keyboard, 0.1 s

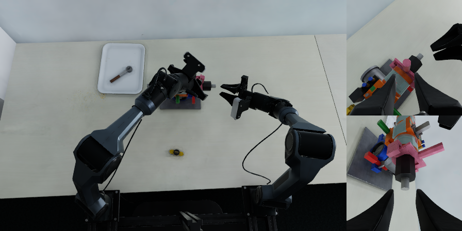R 205 839 405, -79 33 51, 1 -83 55, 28. L 91 764 410, 50 71 50, 70 0 -71, 29. Camera 993, 1 94 34, 100 -1 0

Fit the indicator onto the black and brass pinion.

-
